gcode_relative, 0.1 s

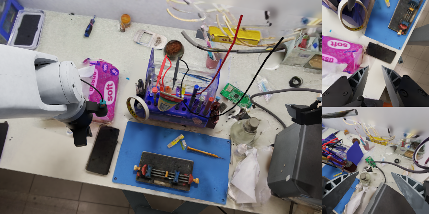R 417 -292 248, 57 26 -78, 39 -92 -2, 82. L 285 240 140, 0 0 -100, -93 -38 0, 32. Camera 121 2 790, 38 7 -92, 18 -98 0

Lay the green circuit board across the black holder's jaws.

T1 G91 G1 X14.9 Y8.4 Z-8.9 A-0.3 B-0.3 C3.0 S82.2
T2 G91 G1 X0.0 Y0.0 Z0.0 A0.0 B0.0 C0.0 S32.4
